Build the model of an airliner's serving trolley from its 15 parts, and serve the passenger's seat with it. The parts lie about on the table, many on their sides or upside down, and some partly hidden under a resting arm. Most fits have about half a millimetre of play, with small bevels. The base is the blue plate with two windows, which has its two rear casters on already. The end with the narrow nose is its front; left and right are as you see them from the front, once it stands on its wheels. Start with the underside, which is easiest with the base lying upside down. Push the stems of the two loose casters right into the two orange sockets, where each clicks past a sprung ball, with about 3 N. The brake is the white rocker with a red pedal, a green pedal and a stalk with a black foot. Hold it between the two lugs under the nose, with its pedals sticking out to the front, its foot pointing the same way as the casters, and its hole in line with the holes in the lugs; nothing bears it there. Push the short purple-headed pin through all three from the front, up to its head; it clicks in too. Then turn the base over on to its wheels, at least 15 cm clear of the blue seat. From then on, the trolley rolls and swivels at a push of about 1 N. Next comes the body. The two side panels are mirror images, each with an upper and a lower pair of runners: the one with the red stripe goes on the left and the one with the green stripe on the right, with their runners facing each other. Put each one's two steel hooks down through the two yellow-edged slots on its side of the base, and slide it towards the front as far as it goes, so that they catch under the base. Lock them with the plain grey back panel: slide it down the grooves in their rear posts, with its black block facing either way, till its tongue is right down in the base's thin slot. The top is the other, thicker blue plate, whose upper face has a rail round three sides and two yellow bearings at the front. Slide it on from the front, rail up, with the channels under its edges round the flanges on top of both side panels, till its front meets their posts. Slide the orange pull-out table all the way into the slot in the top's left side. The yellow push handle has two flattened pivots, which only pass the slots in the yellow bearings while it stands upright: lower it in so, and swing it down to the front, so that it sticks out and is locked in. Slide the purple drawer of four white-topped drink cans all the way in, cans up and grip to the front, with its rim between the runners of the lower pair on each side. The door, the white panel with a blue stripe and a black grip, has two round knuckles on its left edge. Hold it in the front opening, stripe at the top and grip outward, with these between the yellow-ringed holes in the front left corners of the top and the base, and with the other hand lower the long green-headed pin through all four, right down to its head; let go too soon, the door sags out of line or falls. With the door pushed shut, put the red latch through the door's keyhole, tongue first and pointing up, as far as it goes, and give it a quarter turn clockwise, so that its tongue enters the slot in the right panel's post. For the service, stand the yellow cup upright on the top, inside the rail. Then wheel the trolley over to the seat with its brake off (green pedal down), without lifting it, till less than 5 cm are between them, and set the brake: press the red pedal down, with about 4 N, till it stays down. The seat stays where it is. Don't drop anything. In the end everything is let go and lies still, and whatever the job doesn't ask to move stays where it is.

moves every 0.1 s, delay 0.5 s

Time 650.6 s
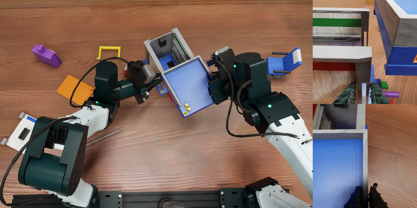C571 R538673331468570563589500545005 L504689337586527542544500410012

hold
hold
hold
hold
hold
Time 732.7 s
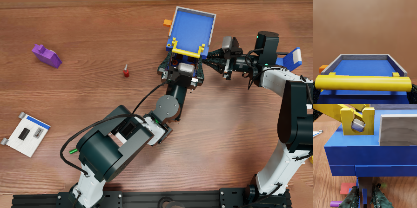C571 R537689353405517524525500597012 L522670348525480595597502475080

L497518497496500501500
L498512498497500500500
L498500499
L498499499
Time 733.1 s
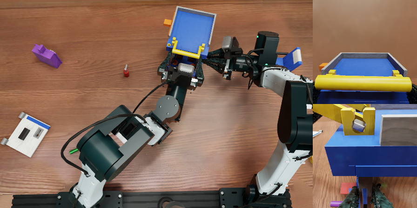C571 R537689354405517525525500597012 L522671348525481595597502475080

L499498499
L499498499
L499498499
L499498499
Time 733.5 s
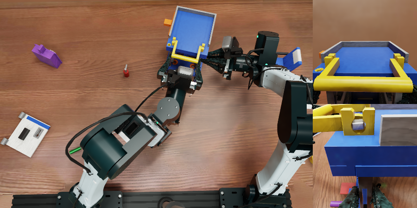C571 R537689354405517525525500597012 L522677348525485596597502475080

L499498499
L499498499
L499498499
L499498500
L500498500
L500498500
L500498500
L500498500500500500514
L500498500500500500510
L501492501502500498506
L502487502503500496500
L502487502503500496500
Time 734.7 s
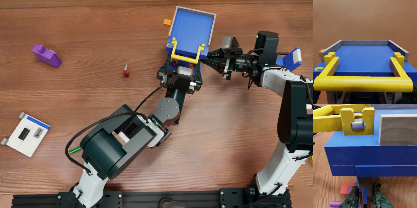C571 R537689354405517525525499597012 L521677347525486596597502475080

L502488502503500497500
L502488502503500497500
L502489502503500497500
L501492497500500498500
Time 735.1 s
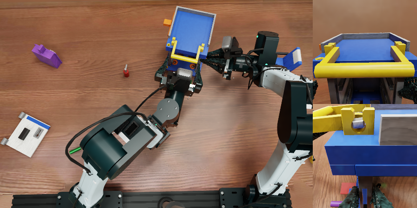C571 R537689354405517524525500597012 L521680347525489596597504475089

L499496493496500500500
L497498486492500501500
L494497482491500500500
L492500483492500500500
L492504485493499500500
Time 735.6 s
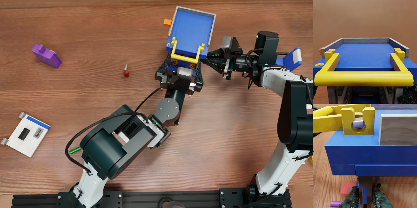C571 R537689354405517524525500597012 L521678347525487596597503475089

L492508487492499501500
L493508487492500501500
L492506487493500500500
L493505487494500500500
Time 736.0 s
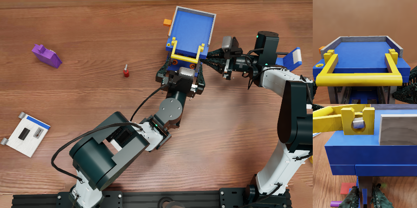C571 R537689354405517524525500597012 L522676344525494596597503475089

L493507487493499501500
L494507490495499501500
L494506493497499500500
L494508495
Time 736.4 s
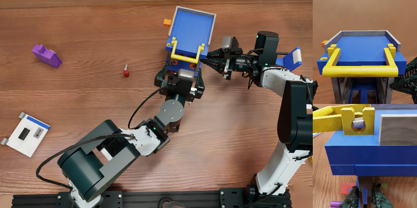C571 R537689354405517524525500597012 L521676341525500597597503475089

L494509495
L494509495
L496507496
L498503498
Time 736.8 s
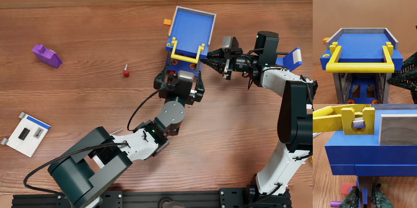C571 R537689354405517524525500597012 L520675339525504597597502475089

hold
hold
hold
hold
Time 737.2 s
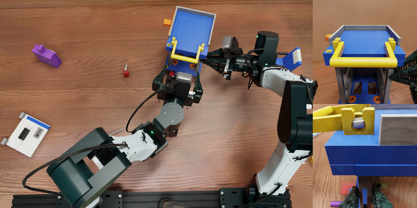C571 R537689354405517524525500597012 L519677338525506597597502475089

hold
R500501501 L485501500
R501501501 L470502499
R502500502 L467500499
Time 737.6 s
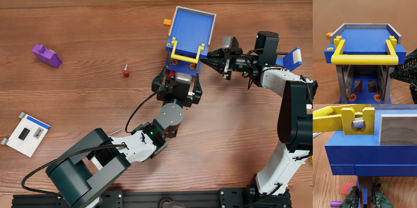C571 R537689354405517524525500597012 L519677337525506597597502475089

R502500503 L464501505498498499500
R501500504 L465505507495497498500
R502500505 L465509507493496498500
R503500507 L464513509491494497500
R503500509 L464515510489492496500
R504500510 L468513510490492496500
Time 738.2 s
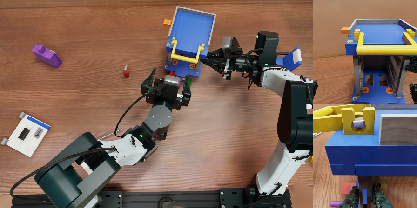C571 R537689353405517524525500597012 L509679336522508597597502477089

R505500511 L467510511491490494500
R506500512 L465509513490489494500
R506500511501503498490 L470505513492490494500
R507500512501503498490 L470496517494489492495
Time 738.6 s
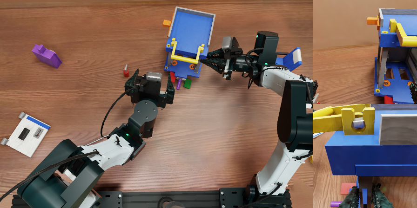C571 R537689353404517523523500597012 L497682338514518597599501485089

R507500512501503498490 L469489521494488491495
R507500513501503498490 L473486520496490492500
R507500512501503498490 L473483522497489491495
R507500512501503498490 L470485522495488492495
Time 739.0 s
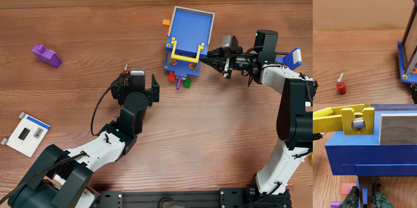C571 R536689354404516522522501598012 L484690339502533594600500498089

R508500511501503498490 L474484521497489492500
R507500511501504498490 L473483522498488492495
R507500510501504498490 L469486523496487492495
R507501510500504498490 L473487521497489493500
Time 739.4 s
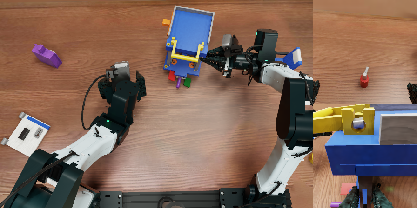C571 R537689355404516521522501598012 L472692342491544589599497512083

R507500509500503498490 L472491522496488493494
R506500508500503498490 L468497522492487493494
R503500505501502498490 L473497521495488494500
R500501502 L471495522496487493495
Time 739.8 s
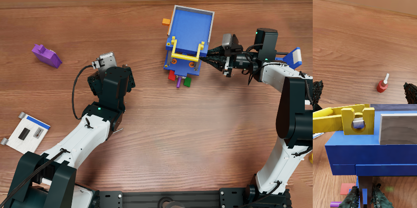C571 R537689355404516521522500598012 L462691346481553582596494526077

L468497522494486493495
L472497520496488494500
L470497521496486494495
L466498521494485493495
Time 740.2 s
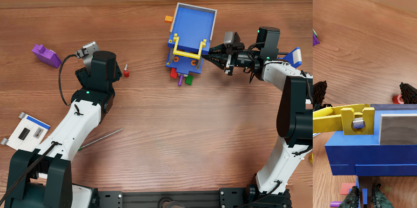C571 R538689357404517524524501597012 L452689349472561574591493540070

L471498521496487494500
L469498521497486494494
L466499521495484493495
L471499520497487495500
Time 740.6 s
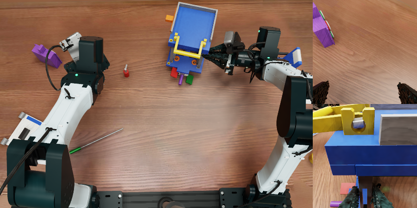C571 R539689358404517524525500597012 L442688353466569564584492553064

L468500520497485495495
L465501519494483494495
L470501520497486495500
L469502519498485495494
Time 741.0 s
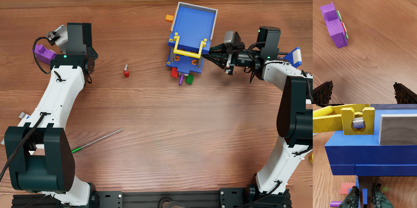C571 R539689358405517524525500597012 L433687356461576552575494566057

L471502516497486495494
L470503519498486496500
L477505514499490497500
L482510513500493498500
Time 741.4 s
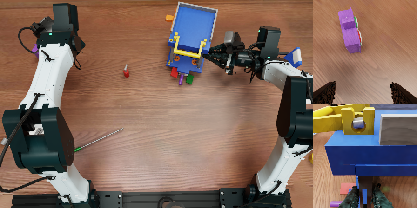C571 R539689358405517524525500597012 L423687360457582539564496577052

L484512511499494498500
L483514511499495498500
L483515510499495498500
L485514509499496498500
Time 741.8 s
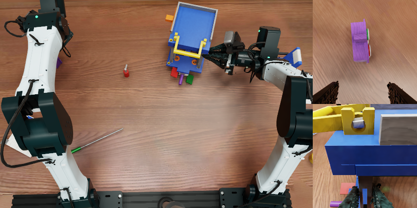C571 R539689358405517524525500597012 L415686363456585529552498585046

L486512509499496499500
L487512509499496499500
L486513508499496499500
L487513507499497499500
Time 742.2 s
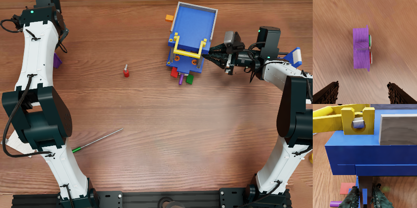C571 R539689358405517524525500597012 L412687365456586526548498588046

L489511506
L492510505
L493509505
L493509505
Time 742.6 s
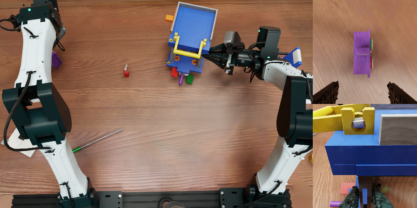C571 R539689358405517524525500597012 L410688366456586524545498589046

L493509505
L494508504
L496505502
L498501502
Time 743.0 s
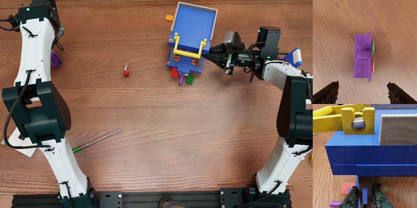C571 R539689358405517524525500597012 L408689366456587523544499590046

hold
hold
hold
hold
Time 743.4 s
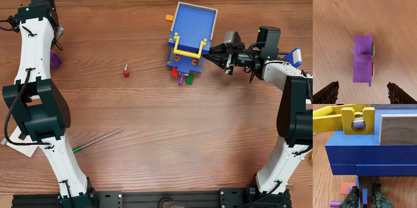C571 R539689358405517524525500597012 L407691367456587522543499590046

hold
hold
hold
hold
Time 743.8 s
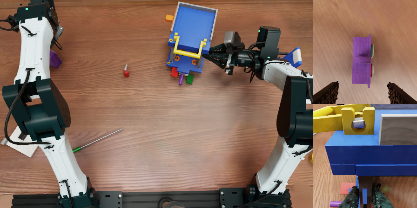C571 R539689358405517524525500597012 L407691367456587522543499590046

L495509502
L491516503
L489521504
L493520499497501500500
L496521498496501500500
L497520498496502500500
L497519498496502500500
L497518497497502499500
L497517497497502499500
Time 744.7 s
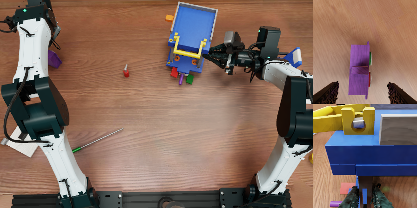C571 R539689358405517524525500597012 L403694369455586524542496591046

L498517497497502500500
L498519497496501500500
L499518496496501500500
L500515496496501500494
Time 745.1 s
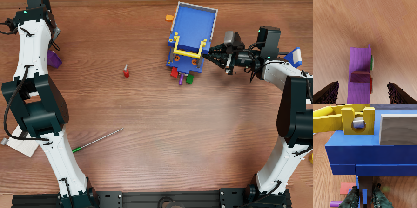C571 R539689358405517524525500597012 L402697370455586523542497591046

L500510496497502500494
L500508496
L500507496
L501507496
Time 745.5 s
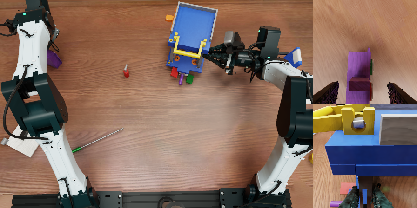C571 R539689358405517524525500597012 L400700371456587523542497591046

L502506497
L501504498499501500495
L501502499500500500495
hold
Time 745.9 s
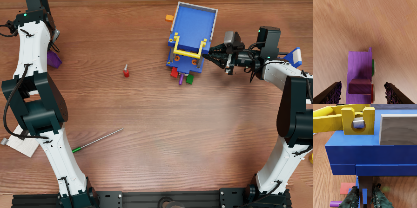C571 R539689358405517524525500597012 L400701371456587522542498591041

L501498500
L500497501
L500497500
L500497501
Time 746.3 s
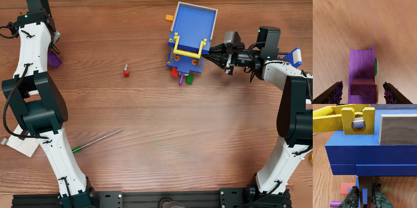C571 R539689358405517524525500597012 L400703370456587521543500590037

L500497501
L500497501
L500498500
L500497501
L500498500501500500475
L500498500500500500475
L500498500500500500488
L500498500500500500490
L500498500500500500489
L500498500500500500489
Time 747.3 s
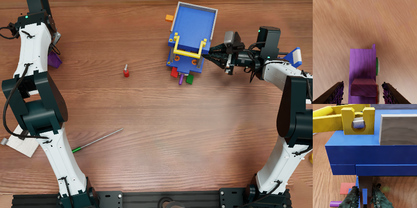C571 R539689358405517524525500597012 L400703370456587521543500590030

L500498500
L500498500
L500498500
L500498500
L500498500
L500498500
L500498501
L500498501
L500498501
L500498501
L500498501
L500498501
L500498501
L500498501
L500498501
L501484501
L501469500
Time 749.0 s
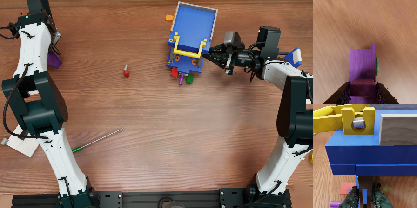C571 R539689358405517524525500597012 L400703370456587521543500590022

L512461493509499498490
L523461484515499497490
L531468473516498495490
L535474471516498494490
L537485471514499493490
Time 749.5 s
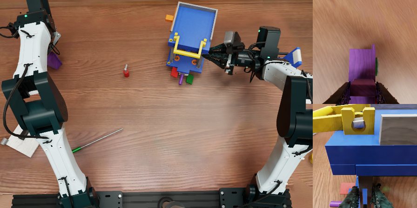C571 R539689358405517524525500597012 L401701368457588519543502590022

L536493470513499493490
L535494470513499493490
L535492470513499493490
L536492471514498493490
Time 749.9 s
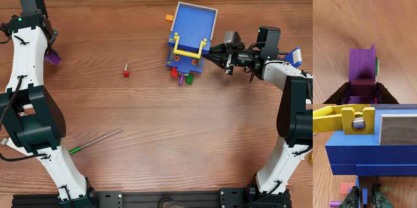C571 R539689358405517524525500597012 L406688363458585531541487590022

L537493472515498492490
L536497473513498492490
L537502476513498492490
L539505479514498493490
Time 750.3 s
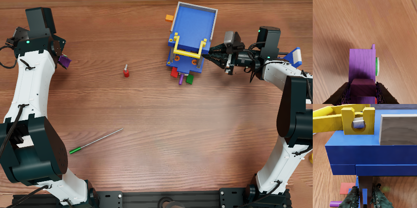C571 R539689358405517524525500597012 L416683354462581545539470587022

L538509480512497493490
L537512482512496494490
L536514486513495494490
L536517486512494494490
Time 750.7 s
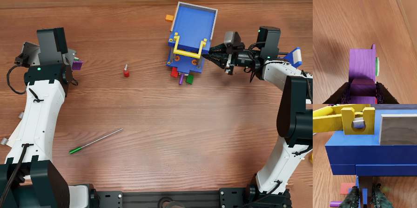C571 R539689358405517524525500597011 L428678345467574558536452580022

L534519486511494495490
L533519487512493495490
L532518487513493495490
L517515489508493497490
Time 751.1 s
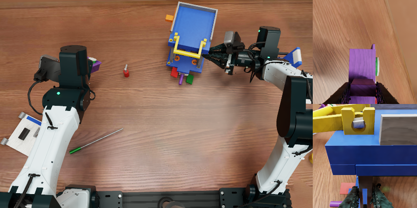C571 R539689358405517524525500597011 L442677341473565571532437570022

L516516489508492498490
L522516490510493497490
L532522488511494497490
L517524489505494500490
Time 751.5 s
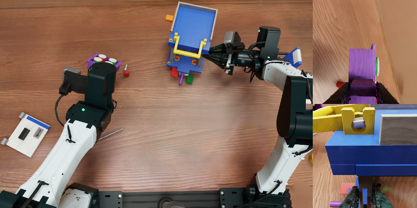C571 R539689358405517524525500597011 L458680338478555580527424559022

L515524488505493500490
L520521489509493499490
L529524487510494498490
L528528485509493499490
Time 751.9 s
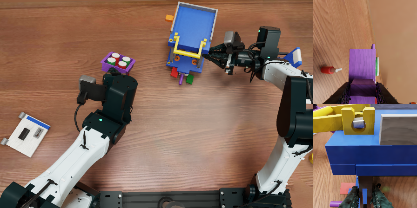C571 R539689358405517524525500597011 L469681337479544587520414548022

L527526486510492499490
L526524486512492499490
L512519489507492501490
L512517489507492502490
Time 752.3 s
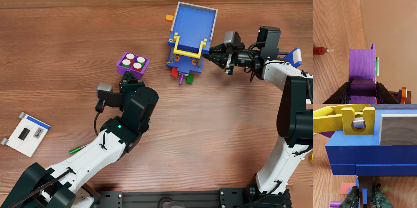C571 R539689358405517524525500597011 L480683335480535592514408538022

L520513491511493499490
L532515490513494498490
L532520491511494501490
L530522494510494503490
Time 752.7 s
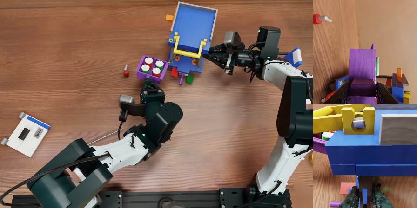C571 R539689358405517524525500597011 L494689333480524595507404526022

L518521495506495505490
L514526498502496509490
L512525500501496508490
L512524501500497508490
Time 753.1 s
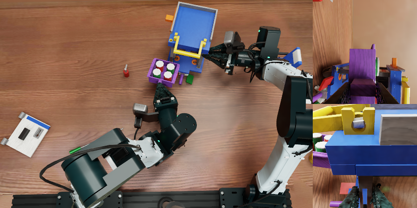C571 R539689358405517524525500597011 L504692331478512597499401512022

L509523501499499508490
L507520503499499506490
L507520504499499506490
L505519503500500505490
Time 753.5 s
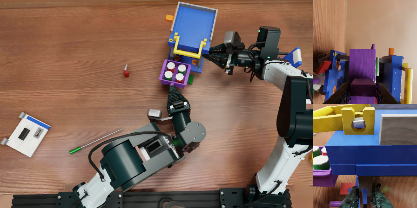C571 R539689358405517524525500597011 L513696331475502597494400501022

L502516501499500506490
L500515502498500507490
L500513504498500506490
L501514505498500505490
